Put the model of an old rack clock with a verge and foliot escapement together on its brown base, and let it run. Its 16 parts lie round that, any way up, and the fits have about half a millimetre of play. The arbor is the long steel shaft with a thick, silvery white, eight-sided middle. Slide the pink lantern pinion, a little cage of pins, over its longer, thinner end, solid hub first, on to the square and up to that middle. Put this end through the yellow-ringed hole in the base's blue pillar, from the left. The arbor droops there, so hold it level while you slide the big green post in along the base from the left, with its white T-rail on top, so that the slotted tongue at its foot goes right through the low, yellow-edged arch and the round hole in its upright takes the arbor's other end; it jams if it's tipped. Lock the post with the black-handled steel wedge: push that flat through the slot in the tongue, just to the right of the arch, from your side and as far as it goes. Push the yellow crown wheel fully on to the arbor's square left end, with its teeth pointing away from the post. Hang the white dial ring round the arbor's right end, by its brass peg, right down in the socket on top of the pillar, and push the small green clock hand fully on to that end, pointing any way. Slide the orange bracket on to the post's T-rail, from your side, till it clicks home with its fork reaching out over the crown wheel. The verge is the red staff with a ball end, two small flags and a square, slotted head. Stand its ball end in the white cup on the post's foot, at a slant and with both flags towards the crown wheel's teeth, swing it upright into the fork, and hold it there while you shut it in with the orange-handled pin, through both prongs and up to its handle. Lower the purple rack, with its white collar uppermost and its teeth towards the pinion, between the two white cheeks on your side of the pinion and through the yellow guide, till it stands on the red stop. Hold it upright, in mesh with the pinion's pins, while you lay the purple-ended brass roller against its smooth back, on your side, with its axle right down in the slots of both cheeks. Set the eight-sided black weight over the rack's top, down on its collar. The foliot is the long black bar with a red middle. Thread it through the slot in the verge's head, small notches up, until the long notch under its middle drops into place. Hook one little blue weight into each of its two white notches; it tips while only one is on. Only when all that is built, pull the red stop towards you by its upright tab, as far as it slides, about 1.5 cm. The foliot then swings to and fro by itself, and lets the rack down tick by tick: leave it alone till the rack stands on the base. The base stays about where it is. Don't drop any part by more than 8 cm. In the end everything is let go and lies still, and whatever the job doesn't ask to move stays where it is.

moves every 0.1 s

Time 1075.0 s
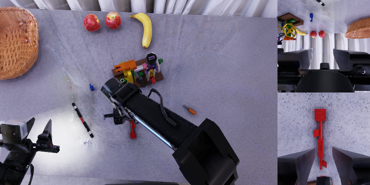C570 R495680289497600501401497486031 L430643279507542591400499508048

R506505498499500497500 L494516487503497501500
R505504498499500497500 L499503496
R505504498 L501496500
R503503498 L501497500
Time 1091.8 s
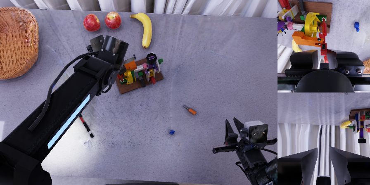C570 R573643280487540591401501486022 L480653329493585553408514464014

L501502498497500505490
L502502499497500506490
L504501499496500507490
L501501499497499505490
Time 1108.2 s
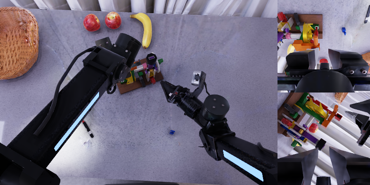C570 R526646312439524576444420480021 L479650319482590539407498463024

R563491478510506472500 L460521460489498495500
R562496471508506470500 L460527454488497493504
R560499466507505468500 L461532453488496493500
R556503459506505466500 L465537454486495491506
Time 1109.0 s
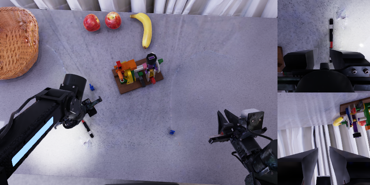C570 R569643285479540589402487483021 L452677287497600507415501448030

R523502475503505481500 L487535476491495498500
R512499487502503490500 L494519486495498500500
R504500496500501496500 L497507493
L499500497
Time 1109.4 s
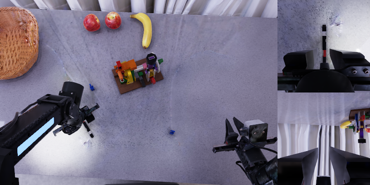C570 R573643280487540591401500486021 L450684283498600502416499446030

L499500496
L500500496
L500500495
L500500496
L500500497
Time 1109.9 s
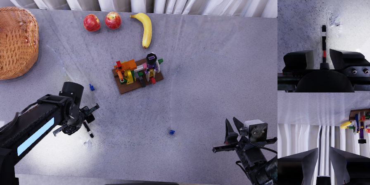C570 R573644280487540591401500486021 L450684283498600501416499446030

hold
hold
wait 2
L501504501501500499500
L502509503
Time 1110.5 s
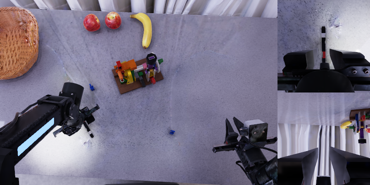C570 R573643281487540591401500486021 L451684282499600500416499446030

L501513504
L500515503
L500514501
L500513500
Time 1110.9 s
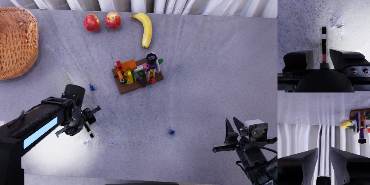C570 R573643281487540591401500486021 L451689282499600501416500446030

L500510499
L499507498499500500500
L500504499499500500490
L500502500499500500490
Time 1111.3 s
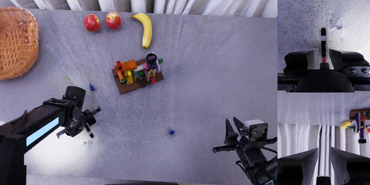C570 R573643281487540591401500486021 L451691282499600500416500446024

L500502500500500500493
hold
hold
L499502499
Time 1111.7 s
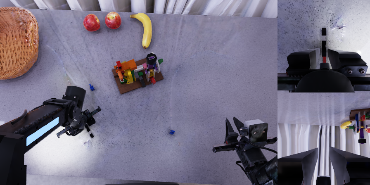C570 R573643281487540591401500486021 L451691282499600500416500446021

L499502499499500500479
L499501499500500500479
L498502498499500501490
L498502498499500501490
L498501498499500501490
L498501499
L498502498
L498502498
L498501499
L498501499
L498501499
L498501499
L498501499
L500489495498502500490
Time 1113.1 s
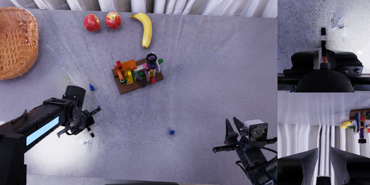C570 R573643281487540591401500486021 L451691282500600500416500446011

L501476491496504499490
L510463506506512493490
L518457526517519487490
L524464542525528483490
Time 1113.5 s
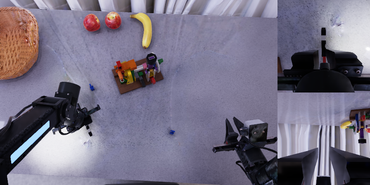C570 R573643281487540591401500486021 L453680285509599508409511460011

L527473549529533483490
L528476555532534485490
L527475558533534487490
L526473559534533490490
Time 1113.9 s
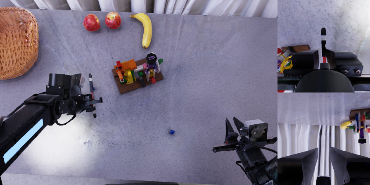C570 R573643281487540591401500486021 L461674303532589533406533504011

L525472558535533492490
L523469555537532495490
L521467552538531496490
L519466548539530498490
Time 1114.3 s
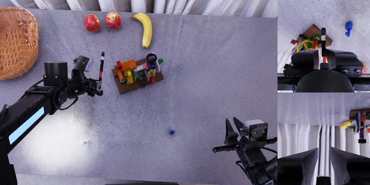C570 R573643281487540591401500486021 L466667323551570550417526549011

L518466544540529499490
L516466539541528501490
L515465536541527503490
L513465532542526504490
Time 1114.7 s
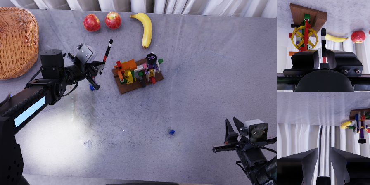C570 R573643281487540591401500486021 L470659338566548558437494577011

L512467528542525505490
L510470523543524506490
L509471520543523506490
L508473518543522507490
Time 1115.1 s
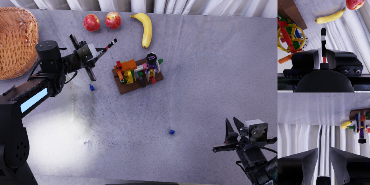C570 R573643281487540591401500486021 L472651348578526557460451577011

L507476516543521508490
L506481513543519508490
L504484512542518508490
L503490514542517509490
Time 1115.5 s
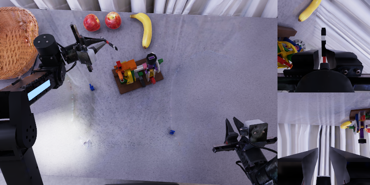C570 R573643281487540591401500486021 L473646355586511549479418554011

L502495516541516509490
L503504518538514509490
L504509520535512508490
L505511511524509505490
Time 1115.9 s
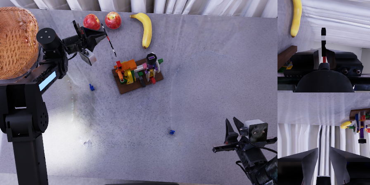C570 R573643281487540591401500486021 L473648364593500537497400509011

L505512501515506503490
L504504496508504502490
L503499497504502501490
L502496498
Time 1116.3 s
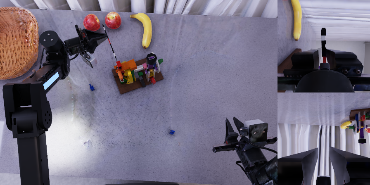C570 R573643281487540591401500486021 L473651364594499535499400501011

L502496498
L502495498
L502495498
L502496498
L502496499
L501497499
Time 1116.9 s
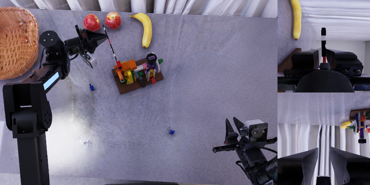C570 R573643281487540591401500486021 L473651364594499534499400500011

L501497500
hold
hold
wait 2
L500500498
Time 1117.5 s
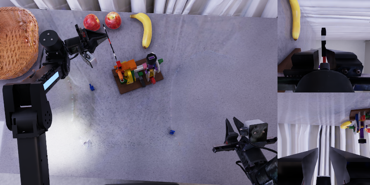C570 R573643281487540591401500486021 L474650364594499534499400499011

L501500495500499500490
L502500493
L503500493
L502500495
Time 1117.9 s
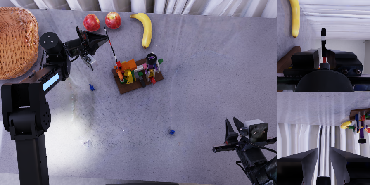C570 R573643281487540591401500486021 L475650361594499534499400500011

L502501496
L502501495
L502500495
L502500494
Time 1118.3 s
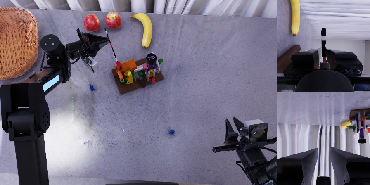C570 R573643281487540591401500486021 L476650359594499534499400500011

L502500494
L502500494
L503500494
L503500493
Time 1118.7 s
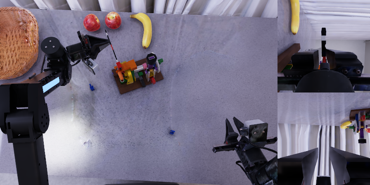C570 R573643281487540591401500486021 L476650357594499535499400500011

L502500493
L502500494
L502500494
L502500494
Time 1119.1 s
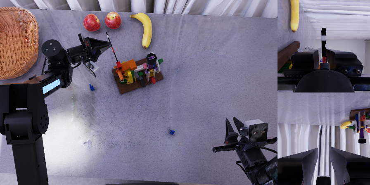C570 R573643281487540591401500486021 L477650354594499534499400500011

L502500494
L502500493
L502500494
L502500494
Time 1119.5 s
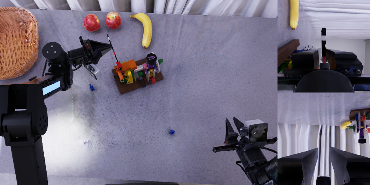C570 R573643281487540591401500486021 L478650352594499534499400499011

L502501494
L502501494
L502500494
L502500493
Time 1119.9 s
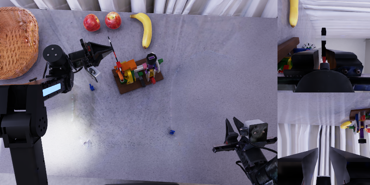C570 R573643281487540591401500486021 L479650349594499534499400500011

L501500494
L502500494
L502500494
L502500494
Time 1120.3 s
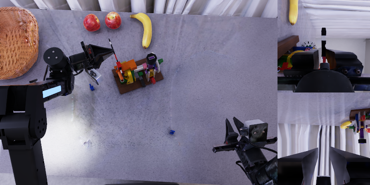C570 R573643281487540591401500486021 L480650347594499534499400500011

L502501494
L502500493
L502500494
L502500494
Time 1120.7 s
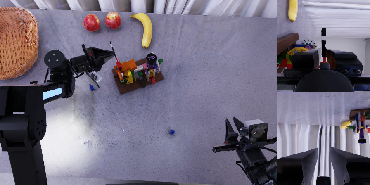C570 R573643281487540591401500486021 L481650344594499534499400500011

L502500494
L502500495
L502500494
L502500494
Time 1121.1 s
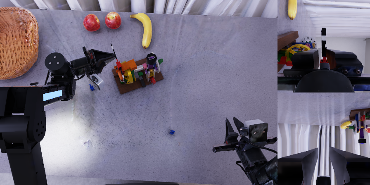C570 R573643281487540591401500486021 L482650342594499534499400500011

L502500495
L501500495
L501501494
L501502496
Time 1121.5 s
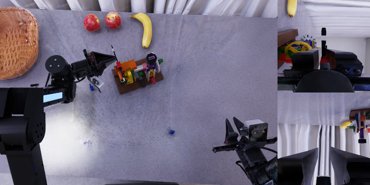C570 R573643281487540591401500486021 L483650340594499534499400500011

L501503498
L500504500
L500505500
L500505500
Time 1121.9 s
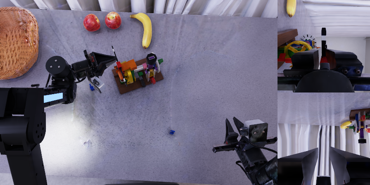C570 R573643281487540591401500486021 L483650339594499534499400499011

L500505500
L499505500
L499505500
L499505500
L500503500
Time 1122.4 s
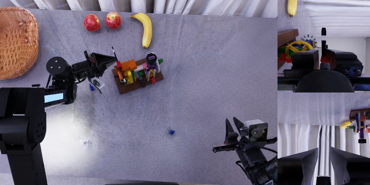C570 R573643281487540591401500486021 L483651339594499534499400499011

hold
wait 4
L500501500499500500526
L500501500499500500526
L500501500499500500521
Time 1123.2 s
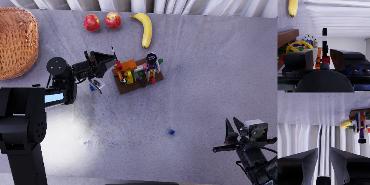C570 R573643281487540591401500486021 L483651339594499535499400499033

hold
hold
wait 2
L488501493498502500500
L476503486496503499500
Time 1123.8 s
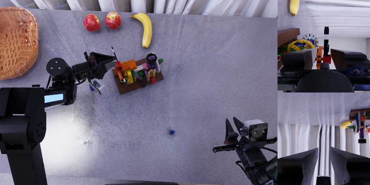C570 R573643281487540591401500486021 L483652339594500534499400500035

L476495479488503498500
L484484476482502498500
L508475468474502499500
L524474461468502499500
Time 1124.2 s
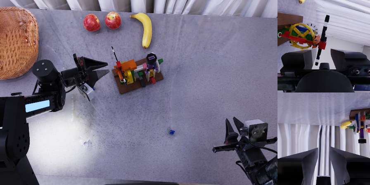C570 R573643281487540591401500486021 L478647328595506532497404527035

L532478451467503501500
L532483444467504501500
L531495441466504503500
L531504441466505504500
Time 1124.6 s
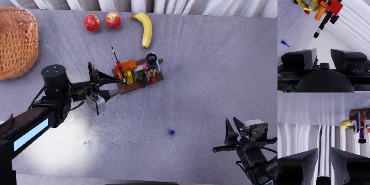C570 R573643281487540591401500486021 L492643307596519521501423563035

L533518446466505506500
L534527452467505507500
L534537462470504509500
L534542470473504510500
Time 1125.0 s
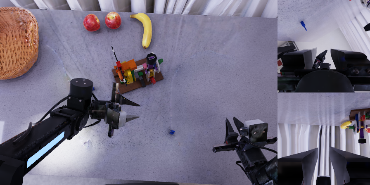C570 R573643281487540591401500486021 L504652290595531505511450586035

L531544477478503510500
L528541482482502508500
L526542481483502509500
L527545478482502510500
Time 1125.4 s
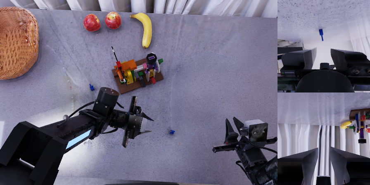C570 R573643281487540591401500486021 L516673280589544489521482596035

L524542477484502511500
L520538478486502510500
L520522494491502506500
L522510507495502502500
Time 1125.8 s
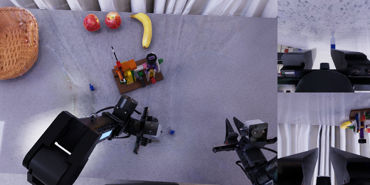C570 R573643281487540591401500486021 L524687274583552478525500597035

L521498515500501498500
L518495515502502497500
L511496509502502497500
L505497503
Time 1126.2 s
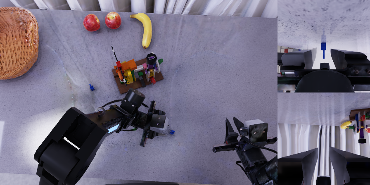C570 R573643281487540591401500486021 L529686279583551479526499597035

L501498499
L501497499
L501497500
L501497500
L501497500
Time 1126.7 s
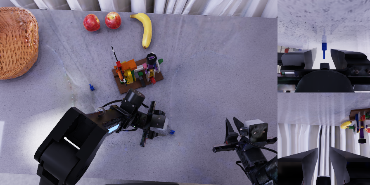C570 R573643281487540591401500486021 L529686278584550478526499597035

L501497500
L501498501
hold
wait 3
L504502501501499500500
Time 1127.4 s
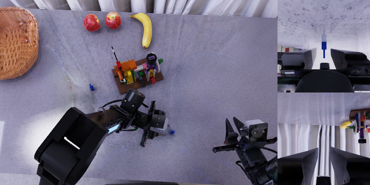C570 R573643281487540591401500486021 L530686279584549478527498596035

L509503501
L512506499
L512509498
L510510498
